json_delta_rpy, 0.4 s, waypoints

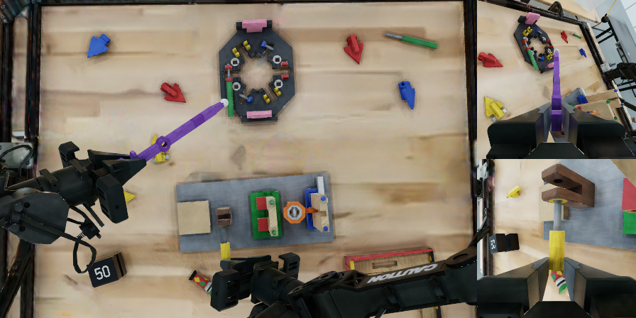R -140 39 72, 22 69 -69, 7 -71 -70, 15. L 35 175 189, 35 -76 -55, -38 -65 66, 10. Camera 3 -4 870, 5 3 -100, 0 -100 -3

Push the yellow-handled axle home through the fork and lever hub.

{"right": {"position": {"x": -8.0, "y": 0.0, "z": 0.0}, "rotation": {"roll": 0.1, "pitch": 0.1, "yaw": -0.5}, "grip": 0.00}, "left": {"position": {"x": -0.2, "y": 0.2, "z": -0.4}, "grip": 0.00}}
